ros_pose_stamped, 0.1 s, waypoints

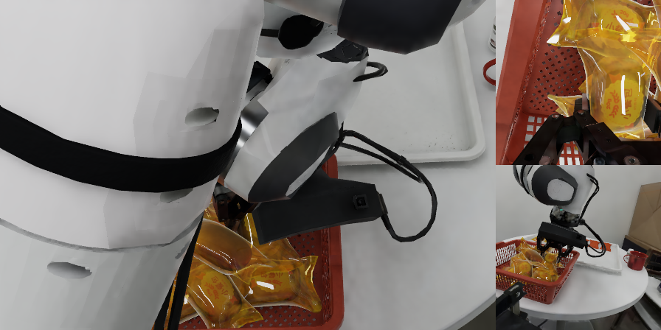R 443 -17 73, 5 32 -95, -50 83 25, 55. Camera -97 -209 855, 61 21 -76, 19 -97 -12
pose: {position: {x: 0.4428, y: -0.0168, z: 0.0728}, orientation: {x: -0.252, y: 0.954, z: 0.148, w: 0.067}}
gripper: {position: 0.0553}

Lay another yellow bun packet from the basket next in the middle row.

pose: {position: {x: 0.4485, y: -0.0202, z: 0.0691}, orientation: {x: -0.254, y: 0.954, z: 0.141, w: 0.074}}
gripper: {position: 0.0147}
